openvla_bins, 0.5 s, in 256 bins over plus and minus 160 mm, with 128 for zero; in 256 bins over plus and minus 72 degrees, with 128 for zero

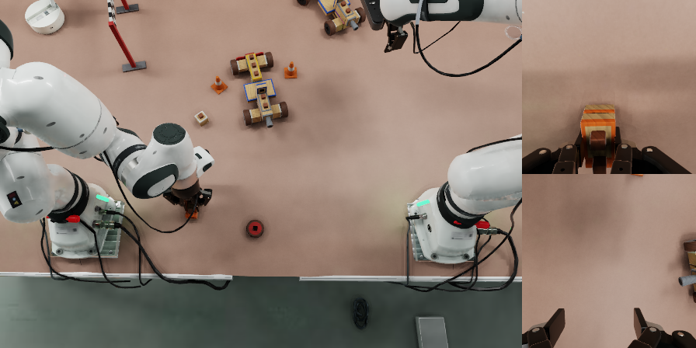R 359 -394 1118, 0 32 95, -23 -92 31, 77. L -205 99 1132, 0 55 84, 100 4 -2, 32. Camera 1123, 0 -31 -95

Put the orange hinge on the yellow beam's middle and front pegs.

128 128 128 128 128 128 222 151 62 108 128 126 124 1
